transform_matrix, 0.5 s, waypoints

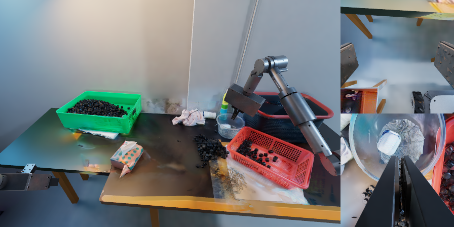R 748 -326 143, 29 2 -96, -65 -73 -21, 1. L 430 454 79, 55 2 -83, 1 -100 -2, 78. Base. Camera 80 0 606, 83 0 -55, 0 -100 0
right matrix: 0.701 -0.650 0.292 0.748 -0.684 -0.729 0.019 -0.326 0.201 -0.213 -0.956 0.143; gripper: 0.001
left matrix: 0.834 0.007 0.552 0.430 -0.003 -1.000 0.017 0.454 0.552 -0.015 -0.834 0.079; gripper: 0.078
base: 0.000 0.000 0.000

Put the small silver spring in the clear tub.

right matrix: 0.705 -0.652 0.280 0.771 -0.685 -0.728 0.029 -0.313 0.185 -0.212 -0.960 0.052; gripper: 0.000
left matrix: 0.835 0.009 0.550 0.430 -0.001 -1.000 0.018 0.453 0.551 -0.016 -0.835 0.079
base: 0.000 0.000 0.001
